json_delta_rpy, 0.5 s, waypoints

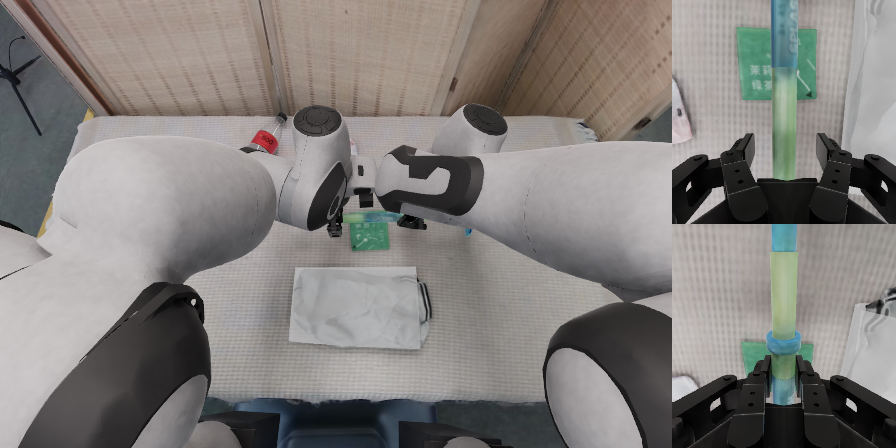R 500 -122 99, -2 21 -98, -100 -8 0, 20. L 487 26 98, 0 -7 -100, -100 -8 1, 55. Camera 132 1 854, 41 3 -91, 5 -100 -1

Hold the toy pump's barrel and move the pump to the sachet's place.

{"right": {"position": {"x": 0.4, "y": 0.2, "z": -0.1}, "rotation": {"roll": 0.1, "pitch": 0.0, "yaw": 0.0}, "grip": 0.00}, "left": {"position": {"x": 0.0, "y": 0.0, "z": 1.1}, "grip": 0.12}}
